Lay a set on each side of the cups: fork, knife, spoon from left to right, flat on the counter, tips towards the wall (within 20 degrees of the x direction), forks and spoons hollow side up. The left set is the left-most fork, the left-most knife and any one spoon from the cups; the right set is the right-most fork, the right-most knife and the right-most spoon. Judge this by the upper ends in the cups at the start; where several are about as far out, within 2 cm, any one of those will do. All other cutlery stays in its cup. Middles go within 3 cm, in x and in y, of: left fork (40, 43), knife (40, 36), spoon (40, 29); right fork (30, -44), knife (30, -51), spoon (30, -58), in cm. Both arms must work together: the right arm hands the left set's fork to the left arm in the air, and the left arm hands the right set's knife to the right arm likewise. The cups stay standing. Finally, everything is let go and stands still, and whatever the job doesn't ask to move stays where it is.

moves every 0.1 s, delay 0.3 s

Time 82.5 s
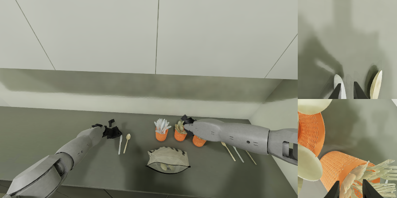C542 R581687372541581541576444534025e628594282 L443718381555577533581442501014e411622268 E500542

R501499500500500500492
R501498501500500500492
R500498501500500500494
R500498501500500500495
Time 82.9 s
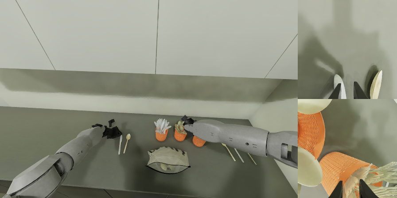C542 R581689372541582540576445535016e627596281 L443718381555577533581442501014e411622268 E500542

R500498501500500500495
R500498501
R500498501
R500498501
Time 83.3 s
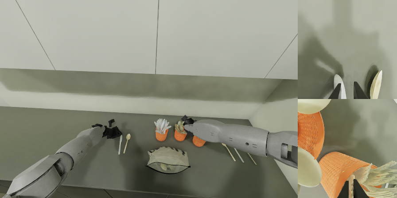C542 R581689372541582540576445535005e627596281 L443718381555577533581442501014e411622268 E500542

R500498500500500500506
hold
hold
R499496500
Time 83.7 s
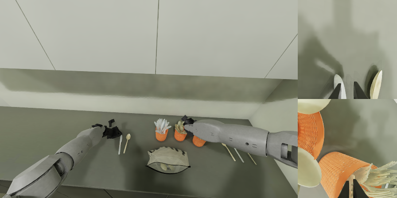C542 R581689372541582540576445535004e627596281 L443718381555577533581442501014e411622268 E500542

R497494500
R495490501
R492487502
R493487503
R494486505
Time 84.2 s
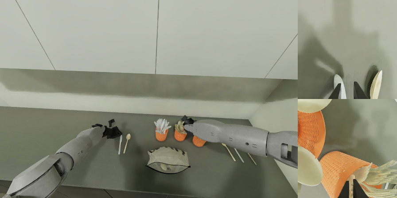C542 R581689371542582540576445535004e627596281 L443718381555577533581442501014e411622268 E500542

R496489504
R498492504
R499494503
R499494503
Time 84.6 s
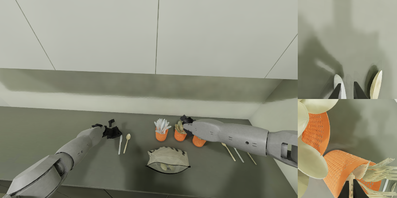C542 R579687371542582539576445536004e627596282 L443718381555577533581442501014e411622268 E500542

R499494503
R500495503
R499495503
R500495503
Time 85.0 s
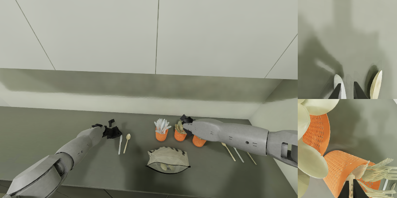C542 R579687371541582539576445536004e627596282 L443718381555577533581442501014e411622268 E500542

R500497502
hold
hold
hold
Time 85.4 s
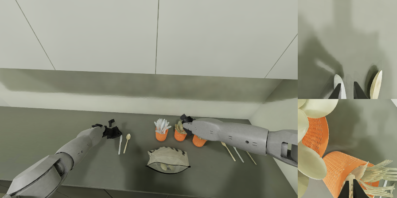C542 R579686372541582540576445535004e627595282 L443718381555577533581442501014e411622268 E500542

hold
R497495500 L497498500
R494491500 L495496500
R488479502 L488492500
R482469506 L482489500
